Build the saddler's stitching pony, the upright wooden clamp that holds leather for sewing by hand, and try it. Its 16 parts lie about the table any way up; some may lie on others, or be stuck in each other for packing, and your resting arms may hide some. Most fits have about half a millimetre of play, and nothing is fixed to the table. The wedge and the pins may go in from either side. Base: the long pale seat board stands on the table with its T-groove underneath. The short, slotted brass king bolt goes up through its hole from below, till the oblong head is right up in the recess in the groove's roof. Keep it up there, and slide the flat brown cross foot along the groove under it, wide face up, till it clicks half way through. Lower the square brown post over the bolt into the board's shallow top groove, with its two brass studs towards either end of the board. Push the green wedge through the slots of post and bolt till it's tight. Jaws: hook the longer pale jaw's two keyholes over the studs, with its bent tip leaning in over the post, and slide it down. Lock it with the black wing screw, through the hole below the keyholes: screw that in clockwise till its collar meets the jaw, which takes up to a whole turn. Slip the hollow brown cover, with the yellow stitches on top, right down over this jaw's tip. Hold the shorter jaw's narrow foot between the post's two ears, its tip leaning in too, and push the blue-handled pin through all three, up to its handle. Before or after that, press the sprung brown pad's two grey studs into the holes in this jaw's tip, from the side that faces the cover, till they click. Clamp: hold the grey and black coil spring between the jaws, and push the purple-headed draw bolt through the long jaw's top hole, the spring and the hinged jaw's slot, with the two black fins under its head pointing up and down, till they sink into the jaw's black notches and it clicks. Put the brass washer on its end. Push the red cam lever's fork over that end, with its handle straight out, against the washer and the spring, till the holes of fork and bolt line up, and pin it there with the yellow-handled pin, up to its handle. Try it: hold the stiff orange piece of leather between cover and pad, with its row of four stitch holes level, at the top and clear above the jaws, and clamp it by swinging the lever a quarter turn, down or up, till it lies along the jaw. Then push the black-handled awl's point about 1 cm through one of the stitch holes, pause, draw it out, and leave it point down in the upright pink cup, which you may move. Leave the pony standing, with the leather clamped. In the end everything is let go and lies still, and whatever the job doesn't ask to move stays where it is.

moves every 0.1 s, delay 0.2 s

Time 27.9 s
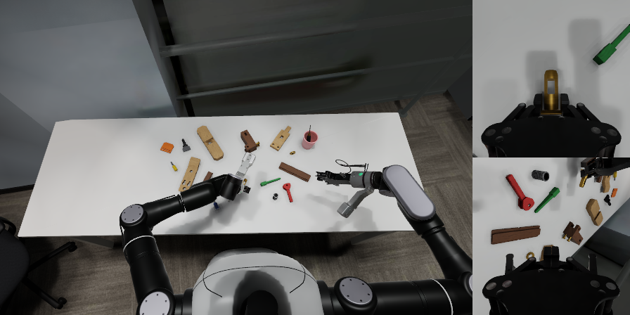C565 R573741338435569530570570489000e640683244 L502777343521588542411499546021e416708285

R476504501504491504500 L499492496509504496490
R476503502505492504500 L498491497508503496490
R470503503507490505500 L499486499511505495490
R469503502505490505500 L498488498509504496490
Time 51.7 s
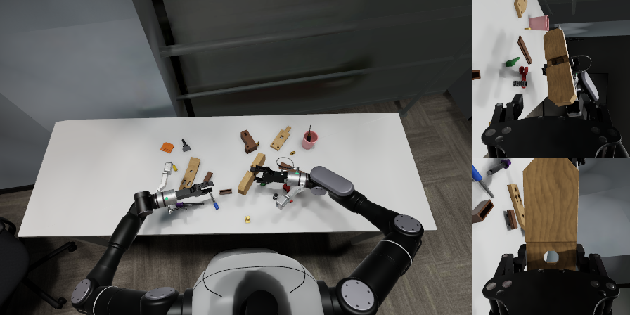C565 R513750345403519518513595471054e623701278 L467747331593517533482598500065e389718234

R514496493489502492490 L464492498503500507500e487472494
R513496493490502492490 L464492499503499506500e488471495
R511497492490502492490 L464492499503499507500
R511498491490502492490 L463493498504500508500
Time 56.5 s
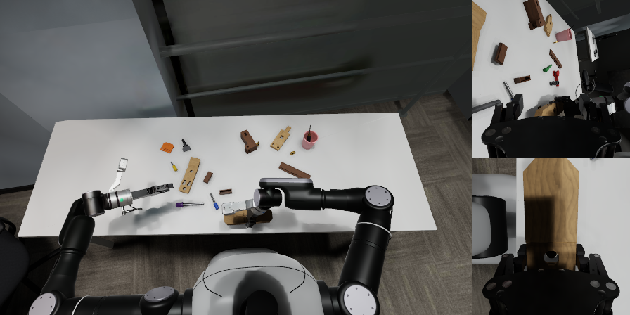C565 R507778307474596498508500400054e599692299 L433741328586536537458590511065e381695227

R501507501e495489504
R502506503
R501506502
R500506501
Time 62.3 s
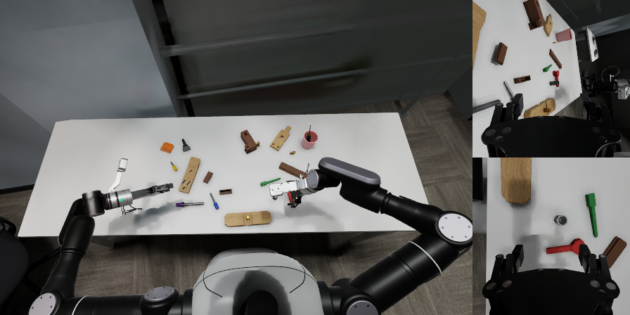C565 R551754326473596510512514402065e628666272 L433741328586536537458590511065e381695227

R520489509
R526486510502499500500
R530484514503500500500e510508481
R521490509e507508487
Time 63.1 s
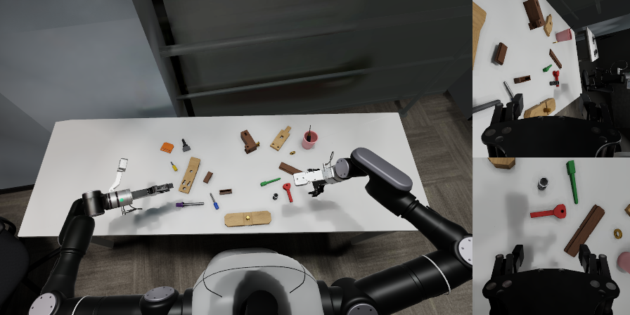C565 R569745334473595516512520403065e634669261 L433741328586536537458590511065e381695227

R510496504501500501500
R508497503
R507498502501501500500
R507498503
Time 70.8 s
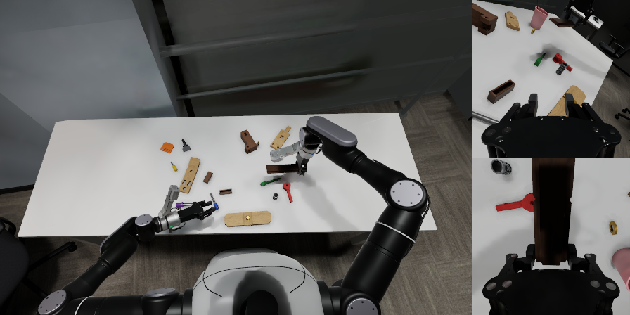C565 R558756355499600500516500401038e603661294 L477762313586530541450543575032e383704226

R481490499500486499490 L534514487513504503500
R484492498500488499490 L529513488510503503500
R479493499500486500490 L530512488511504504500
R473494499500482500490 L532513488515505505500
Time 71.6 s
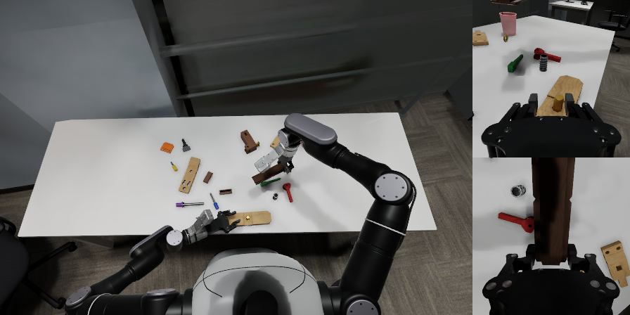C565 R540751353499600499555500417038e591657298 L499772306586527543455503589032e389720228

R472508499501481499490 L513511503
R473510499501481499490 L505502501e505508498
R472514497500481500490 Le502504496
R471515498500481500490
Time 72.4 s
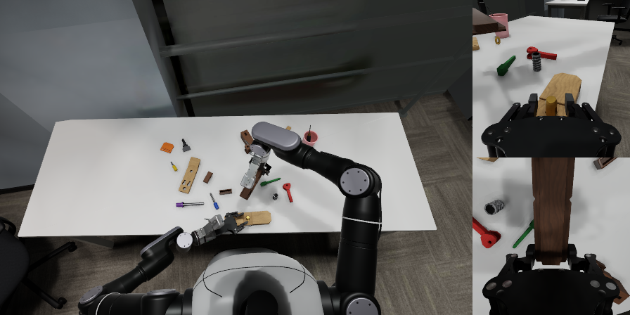C565 R516761351500600500592501462038e573663304 L505776307587526542457500590032e393726228

R481531498499481500490
R483533498500481500490
R487534498500482500490
R490530498499484499490
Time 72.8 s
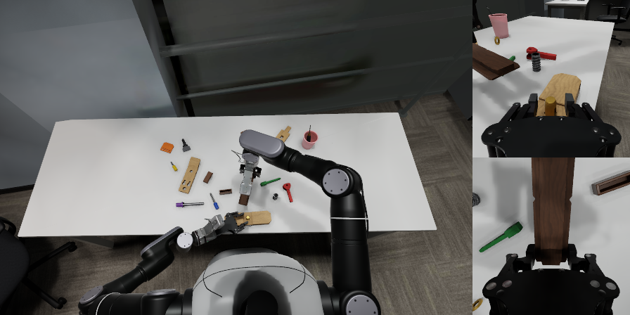C565 R508772351499600501599501486038e566669305 L505776307587526542457500590032e393727228

R495522499500489499490e496525503
R496518499500493500490e501524502
R494516497499495501490
R495515498499496500490
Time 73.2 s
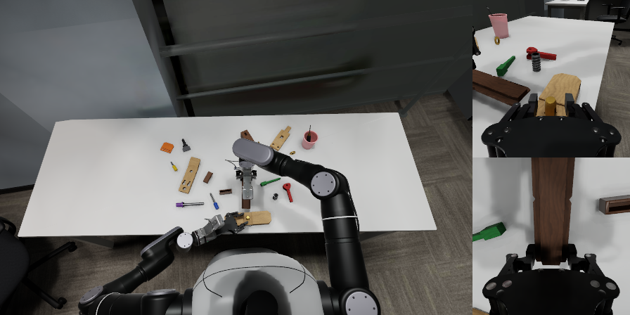C565 R506781351500600501600500503038e562677306 L505776307587526542457500590032e393727228

R496512499500496500490
R500509500
R501507499e503513500
R501508499e504515500
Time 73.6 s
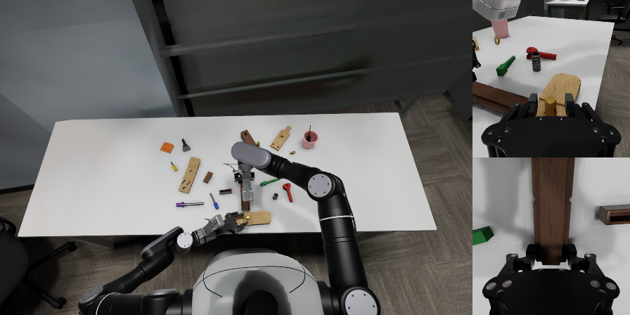C565 R504786350499600501600501508038e561683306 L505776307587526542457500590032e393727228

R498508498
R499508499
R500507500
R500505500
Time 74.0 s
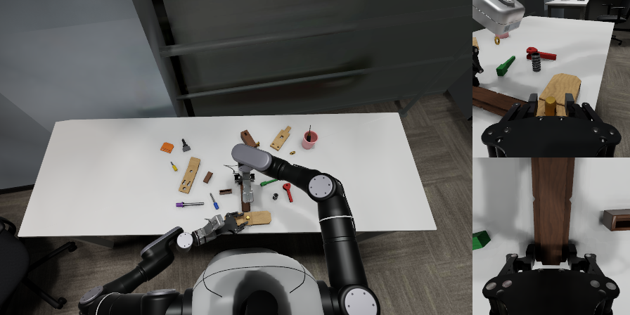C565 R504789350499600500600501508038e562686306 L505776307587526542457500590032e393727228

R501502500e501506500
Re501505500
hold
hold
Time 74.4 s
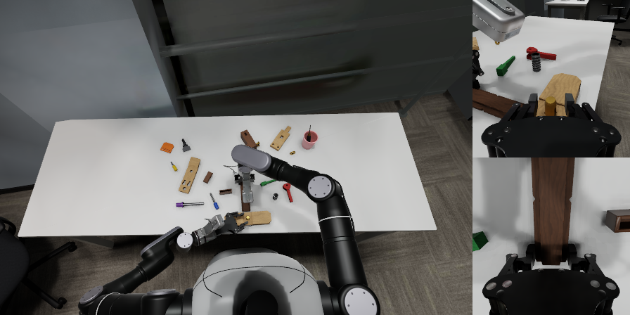C565 R504790350499600501600501508038e562687306 L505776307587526542457500590032e394727228

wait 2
L504505502
L508508503501500499500
L507508503
L505507503
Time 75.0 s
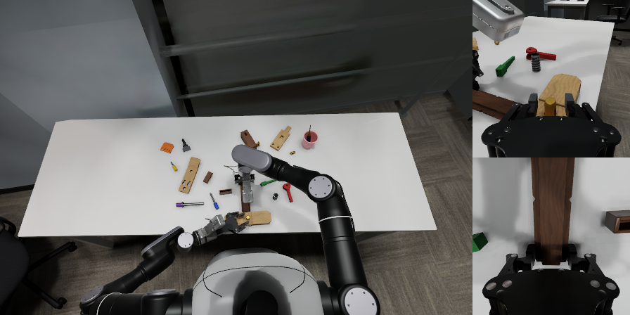C565 R504790350499600500600501508038e562687306 L507778307587525542457500590032e395729229

L504506503
L504505502
L505505502
L505506503
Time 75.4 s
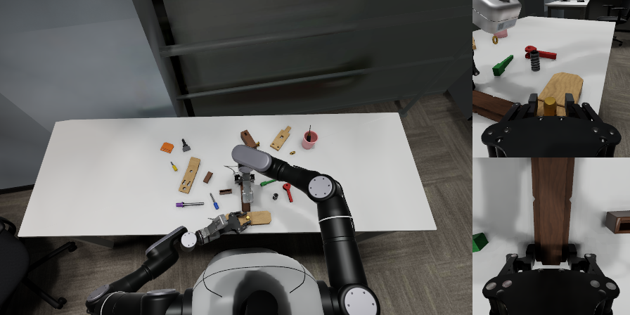C565 R504790350499600500600501508038e562687306 L508779308587525542457500590032e397731229

L504506503
L501504502500499500468
L500502500500500500468
L500502499499500500480
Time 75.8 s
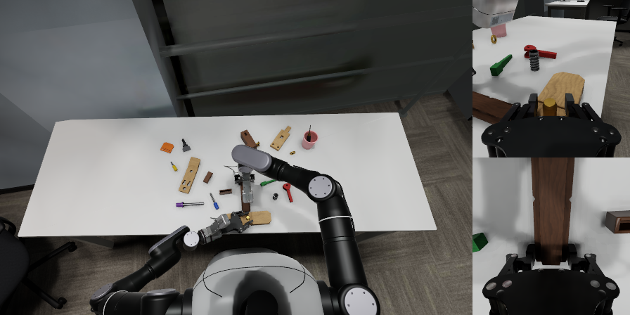C565 R504790350499600500600501508038e562687306 L510781309587525542456500590020e398733230

L500502500499500500485
L500502500500500500485
L499502500500500501485
hold
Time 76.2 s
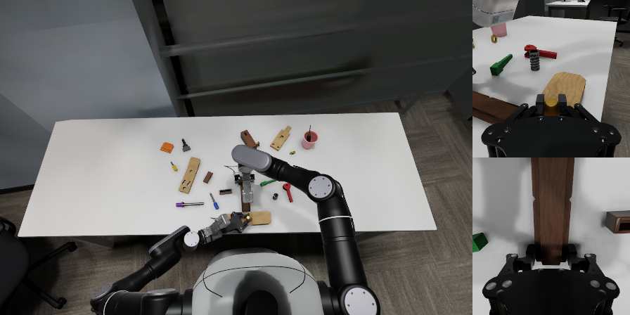C565 R504790350499600500600501508038e562687306 L510781309587525542456500590016e398733230

hold
hold
hold
hold
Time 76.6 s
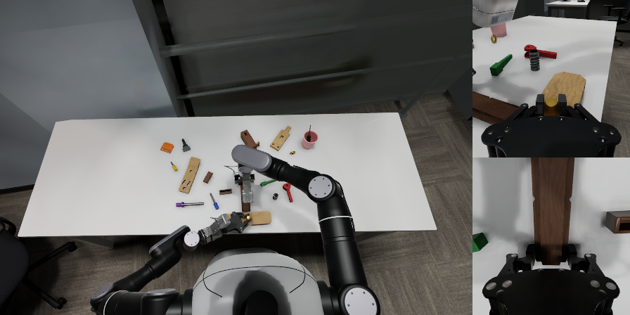C565 R504790350499600500600501508038e562687306 L510781309587525542457500590016e398733230

hold
hold
hold
R500500500500500500514 L499501500500500500516
R500500500500500500509 L499501500500500500516
R500500500500500500508 L499501500500500500514
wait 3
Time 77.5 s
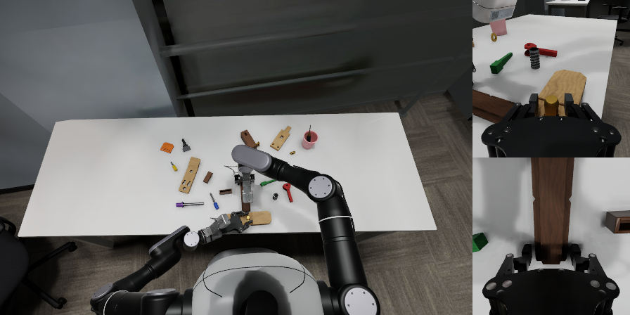C565 R504790350499600500600501508046e563687306 L510781309587525542456500590031e398732230

hold
R500501490 L495494497
R500502482 L491491496
R500501481 L491490496
R501500486 L491490496
R501500490e509504500 L492491496
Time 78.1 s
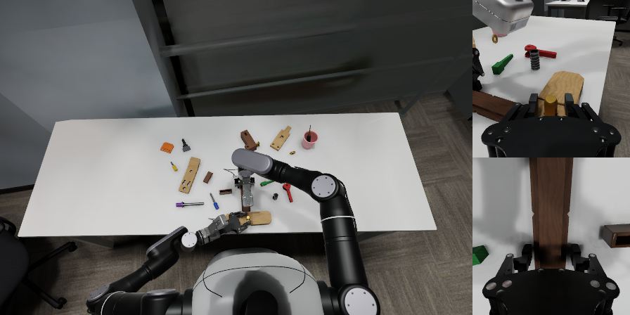C565 R504790344499600500600501508046e565687307 L507779307587525542457500590031e396729229

R501500493e507505500 L493492497
R499501493 L494493498
R500501494 L495494498
R500501494 L495494498
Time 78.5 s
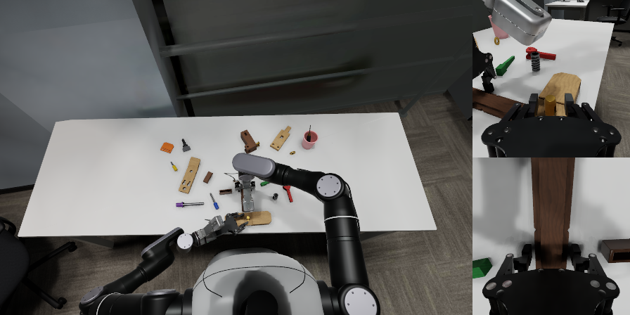C565 R505790341499600500600501509046e568687307 L504776306587525542457500590031e393726228

R500501494 L495494498
R500501494 L496494499
R501501496499500500460 L498497499
R501501498499500500460 L500498500
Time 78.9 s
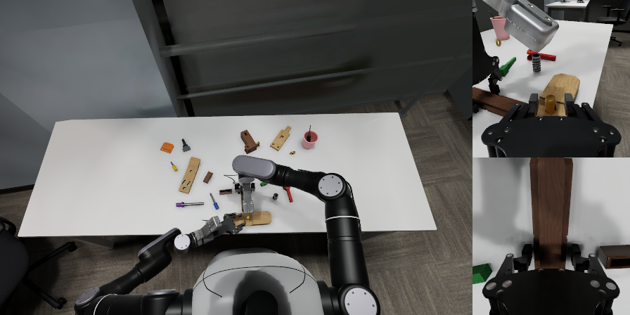C565 R505790339499600501600501509042e569687307 L502774305587525542457500590031e392724227

R501501499500500500463
R500501500500501500463
R500501500500501500463
hold
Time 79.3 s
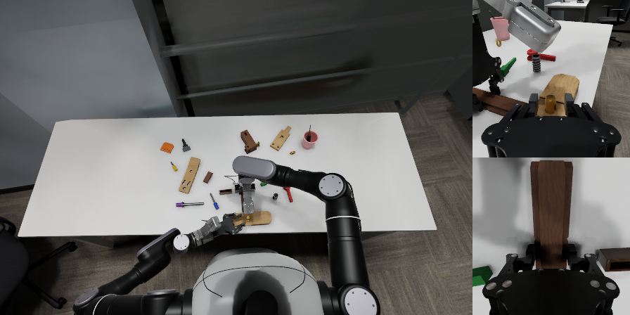C565 R505790339499600500600501508037e569687307 L502774305587525542457500590031e391724227

hold
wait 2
R503486501
R505471502
R504468505
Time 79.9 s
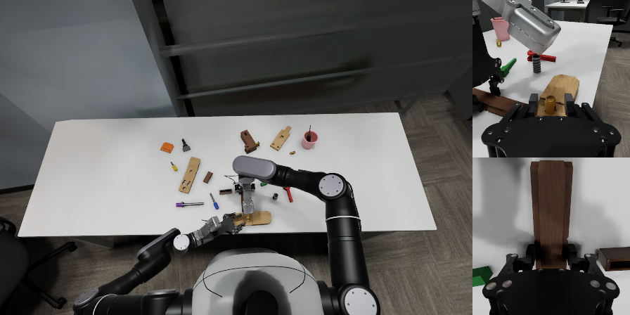C565 R505789338499600500600501508037e570685307 L502774305587525542457500590031e391724227

R508469504500499508490 L499498505507501502500
R515469502499499514490 L497497510514503503500
R516475504500500511490 L497498510511502503500
R513475503500500513490 L496499512511502503500
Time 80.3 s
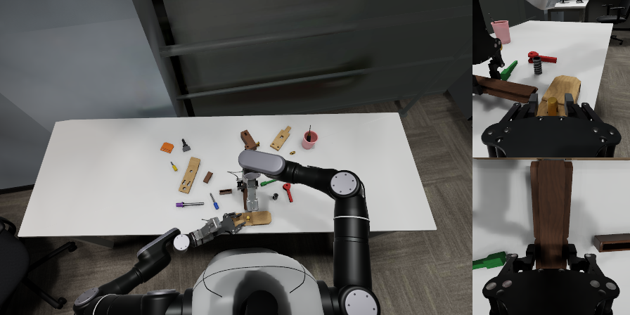C565 R511776340489599499599511508037e582679305 L502773307587523543459488590031e392724228

R514471502499500517490 L496496514515503504500
R514477505500501512490 L496498511511502503500
R511477504500500513490 L495495514512502503518
R512472503499500518490 L494493520517503504518
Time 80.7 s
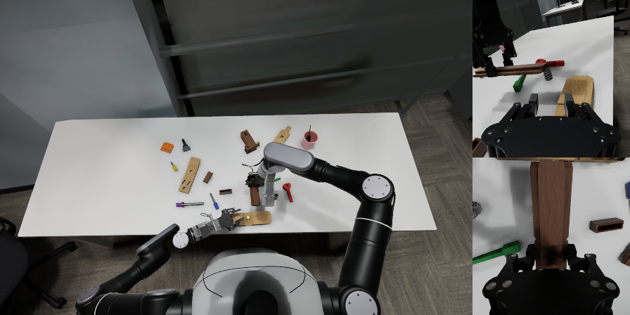C565 R516768341470595497595530508037e599677299 L501771311588520543463471588033e393725229

R517470507500502521490 L492490526519503504512
R513473506500501521490 L492490527519503504500
R509478505499500520490 L491489529519503505500
R506480506499501520490 L491488530519503505500
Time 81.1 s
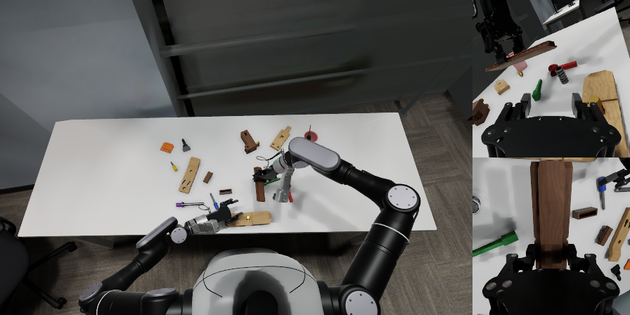C565 R520758342447585496585553507037e610679293 L498768319589514543469449580048e394727232

R503483507499501520490 L491486531519503504500
R501486507499501520490 L491487532518503504500
R496489507499501520490 L491487532519503505500
R494492506498502520490 L491486531519503505500
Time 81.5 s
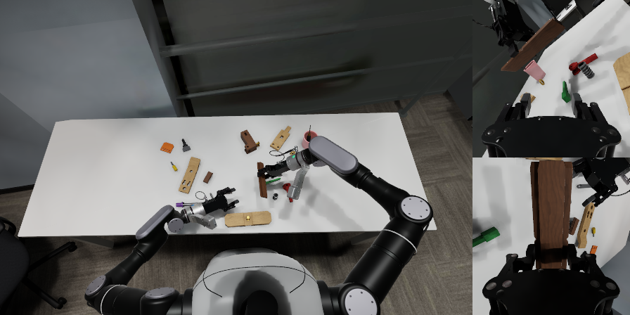C565 R521751345425566494566575505037e617685288 L495763331590509542477428565048e396729238

R490495506498501521490 L491487530519504504500
R488498506499501520490 L491488530519503504500
R483501505499501520490 L492489529519503505500
R480503504499501520490 L493489526518503505500
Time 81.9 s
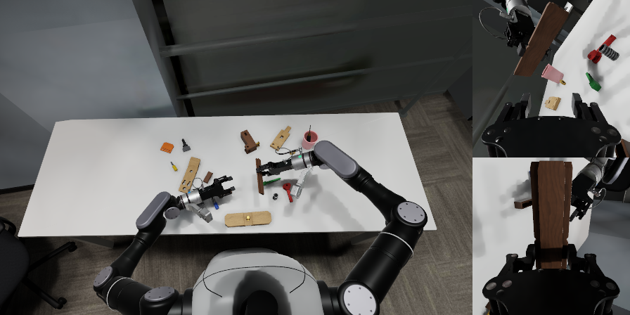C565 R516749347408539494539592503038e615696287 L491757343592504538487410541048e401732246

R478506504498501520490 L493490524518503504500
R477507504498501520490 L494492521519503504500
R478509503499501517490 L496495517516503504500
R481509502499501512490 L497496512512502503500
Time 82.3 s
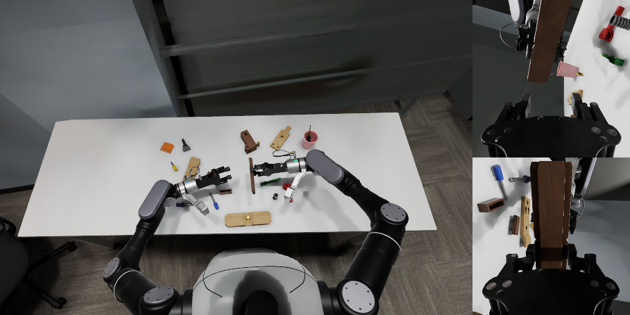C565 R507751347401511494511599500038e609707289 L489753351594501534496401516048e406734253

R485506503499501509490 L498497509510502502500
R489503503500501506490 L499499506507502501500
R495501502500501503490e493500504 L503500506504501501500e499493510
R499499502e498495504 L505500505e497491509
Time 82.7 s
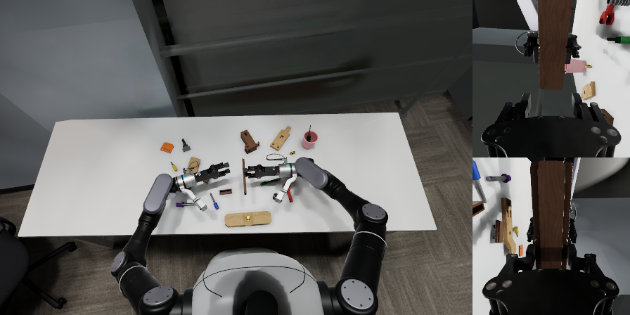C565 R502753348400500495500600499038e602712291 L488752354595499532498400503048e408734258

L506502503
R499498501 L505502503501500501500
R499497501 L506502503
R499497501 L507502504501500501500
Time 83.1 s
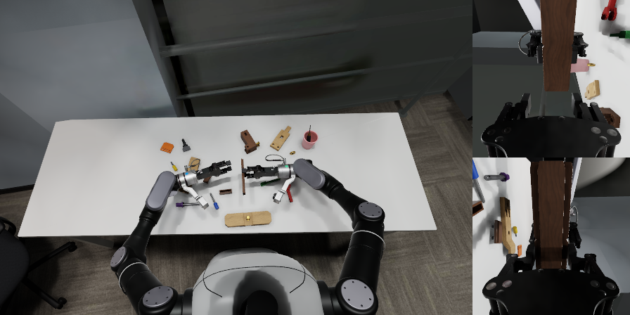C565 R501754348400500495500600499038e601712292 L491751356595500531499400501048e409732260

R500498501 L504502503e498493507
L502502501e496493505
L498504499
L499503500
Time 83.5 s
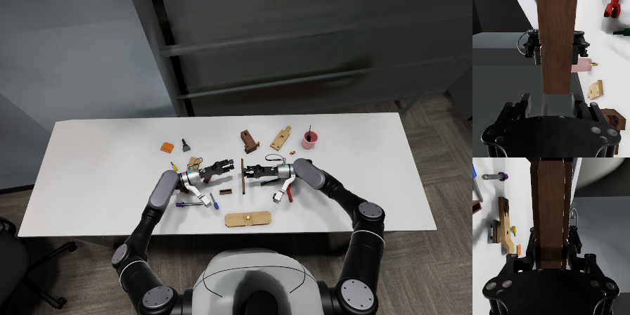C565 R501753348400500495500600499038e601712292 L492751357595500531500400500048e409732262

L499502500
L499502500
hold
hold
L507502502
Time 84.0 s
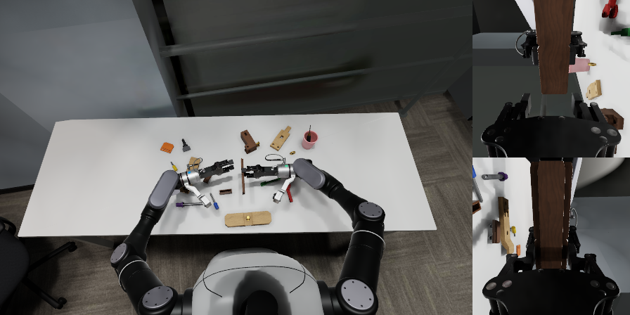C565 R501753348400500495500600499038e601712292 L492752357595500532500400500048e409731262

L513502504
L515501503
L512500503500501499500
L510500503
L510499502e502495508
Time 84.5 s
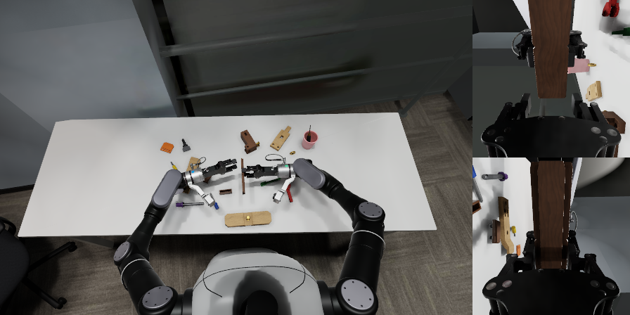C565 R501753348400500495500600499038e601712292 L497753359595500531500400500048e411732264

L507499501e499494506
L505500501
L505500502
L508500502
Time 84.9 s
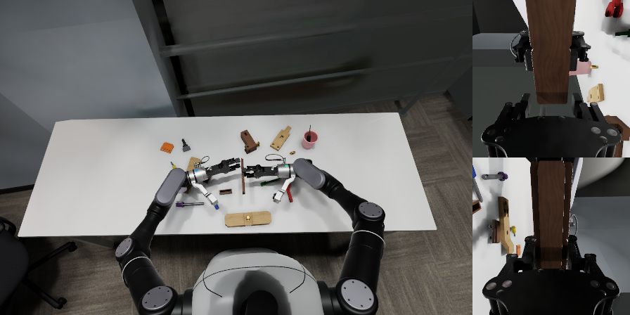C565 R501753348400500495500600499038e601712292 L499752359595500531500400500048e412731266

L507500501
L504499500500500500460
L502499500500500500460
L501499500500500500463
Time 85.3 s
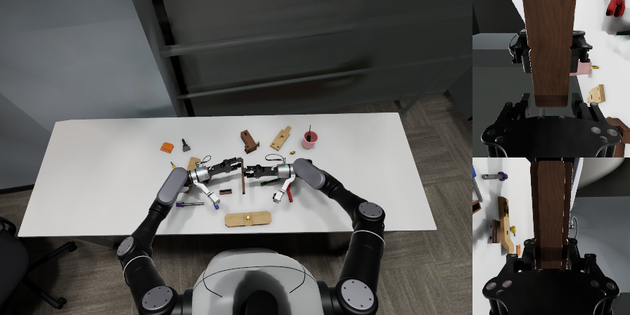C565 R501753348400500495500600499038e601712292 L501753360595500531500400500038e413731267

L501499499500501500463
L501499499500501500463
hold
hold
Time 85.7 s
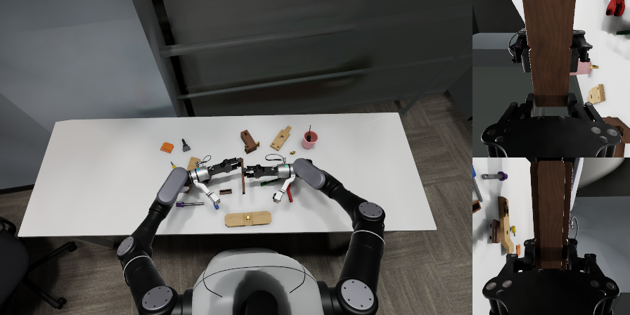C565 R501753348400500495500600499038e601712292 L501753360595500531500400500038e413731267

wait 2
R500500500500500500514
R500500500500500500511
R500500500500500500510
hold
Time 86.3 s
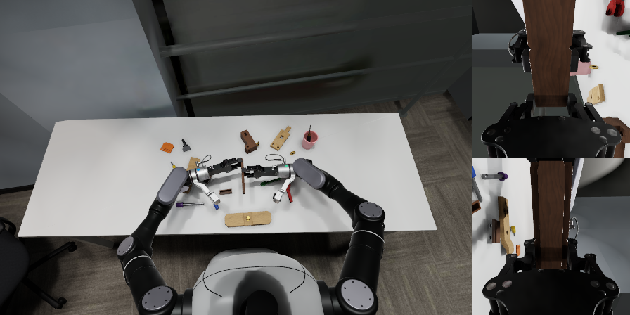C565 R501753348400499495500600499047e601712291 L501752360595500530500400501038e413731267

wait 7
R515500500
R530500501
R530502502
R526492502497501499500 L491496497500501505490
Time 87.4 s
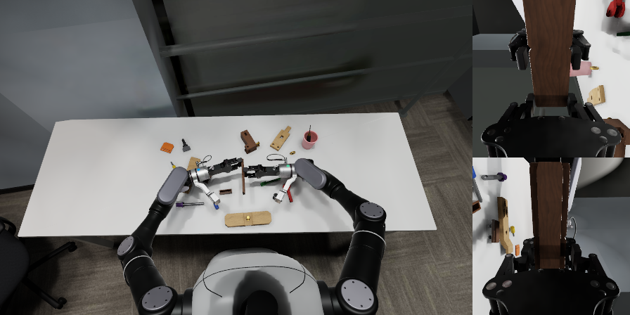C565 R507752348400499495499600499048e604711291 L501752360595500530500400500038e412730267

R526482500494502500500 L481492494499502510490
R525479501494502500500 L478489494500502511490
R523478499491502500483 L480490494500502512490
R524474499487504500483 L482492492500503513490e478475498
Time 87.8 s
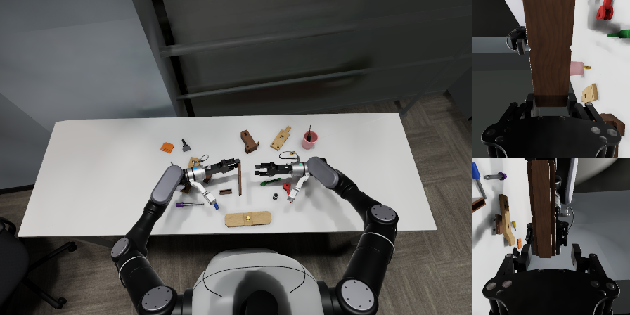C565 R518746349400499498499600491045e612706287 L495750358595514528514401502038e406725265

R522479498489503500489e519475492 L485493493500503512490e482476500
R521480494489503500500e518473491 L486497493500502513490
R522478493486503500500 L487497492500502514490
R520482494489503499500 L490497494500502512490
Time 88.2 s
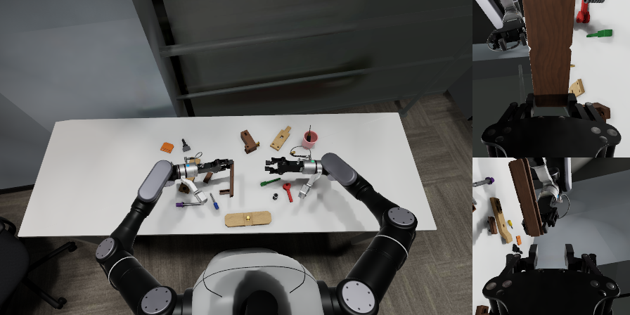C565 R528737349400498505497596473032e620698283 L489749354592531525532405502038e400718265

R518483490488503499500 L492499494501502513490
R520481487484504500500 L493503492500502517490
R520483483482505500500 L495504493500502519490
R517488480482504500500 L498506493500502519490
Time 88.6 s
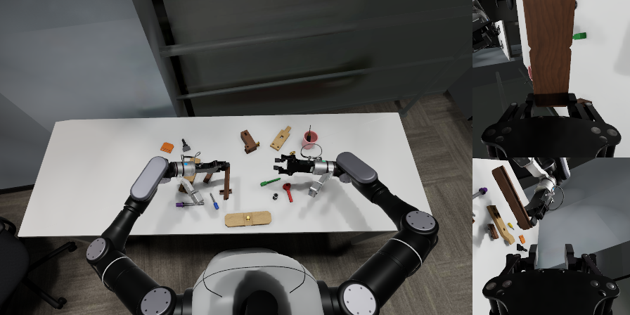C565 R536728346401500512494588453032e627688276 L485750352583552523552415502038e397712265

R512494477482504500500 L502510494500502518490
R509498477482505500500 L506511494501502518490
R503503475482505500500 L510514495501501518490
R500507474482505500500e514503467 L513516495501501518490
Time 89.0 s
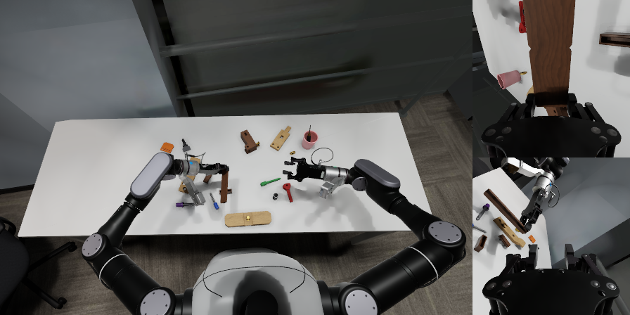C565 R541726339402504519490573432032e633681266 L485755350565572522574433502038e398708269

R496512472482505501500e512508468 L515519495500501519490
R493515472482505502500 L518520496500501519490
R488521472483505501500 L520521497501501517490
R486525473483505501500 L520522498501500516490
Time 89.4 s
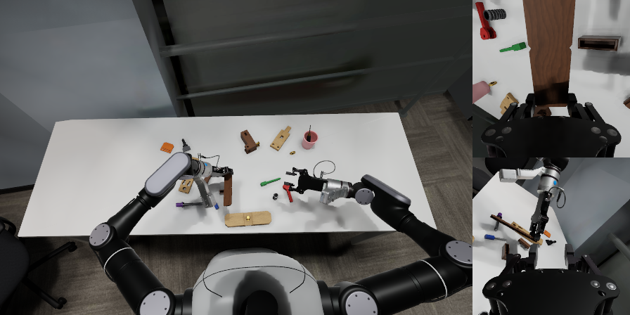C565 R540732329404510525484554417032e637681256 L490763349543587522589455503038e405707277

R489519480488503501500 L515516498500500511490
R488520483489502501500 L514515499500500510490
R485525483488504501500 L512518502501499512490e525491519
R483528479487503501500e499509503 L517519499501500512490e528489521
